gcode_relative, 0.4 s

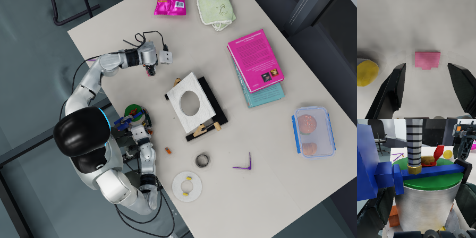R 168 91 56, 21 98 0, 98 -21 1, 71. L 329 237 34, 0 2 -100, -43 -90 -1, 53. Camera 157 -260 1229, 12 20 -97, 85 -53 0

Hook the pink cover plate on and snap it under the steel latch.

T1 G91 G1 X0.0 Y0.0 Z0.0 A0.0 B0.0 C0.0 S58.2
T2 G91 G1 X-0.3 Y0.4 Z-10.8 A0.1 B-0.2 C0.0 S52.6
